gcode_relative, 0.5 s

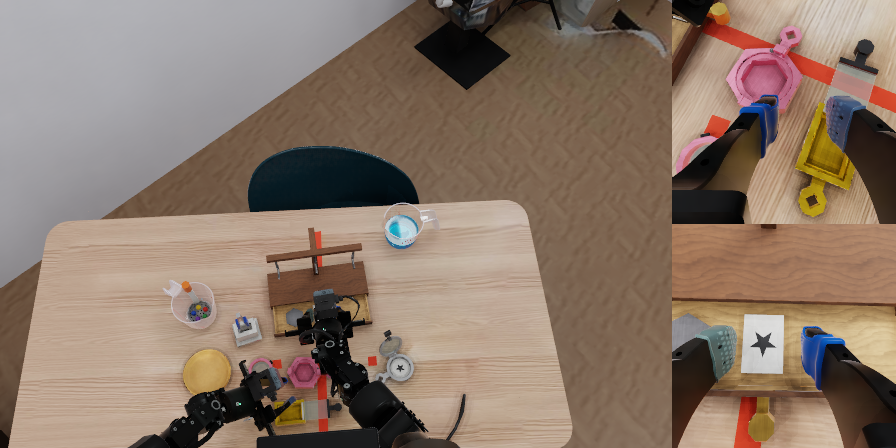R 374 -7 38, 70 5 -71, 9 -100 1, 44. L 203 74 73, 31 -72 -62, -92 -40 0, 33. Camera -29 -26 1299, 44 -2 -90, -6 -100 -1

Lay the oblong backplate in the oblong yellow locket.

T1 G91 G1 X2.0 Y2.3 Z-9.4 A0.0 B0.0 C0.0 S43.4
T2 G91 G1 X0.0 Y0.0 Z0.0 A0.0 B0.0 C0.0 S33.9
